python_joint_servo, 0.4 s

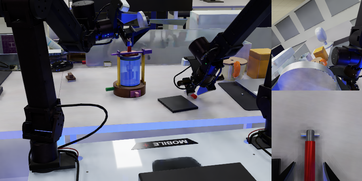R joints 24 83 34 -3 11 14, 323 -192 16, 60 7 -80, 12 -99 0, 36. L joints -28 81 42 52 52 21, 285 8 276, 17 -98 13, -87 -21 -45, 66. Camera -726 238 437, 92 -19 -35, -20 -98 1
right.servo_j([0.417, 1.452, 0.600, -0.045, 0.199, 0.239])
right.gripper.move(0.036)
left.servo_j([-0.487, 1.410, 0.735, 0.904, 0.907, 0.365])
left.gripper.move(0.066)

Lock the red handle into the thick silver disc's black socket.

right.servo_j([0.410, 1.484, 0.606, -0.012, 0.190, 0.233])
left.gripper.move(0.025)
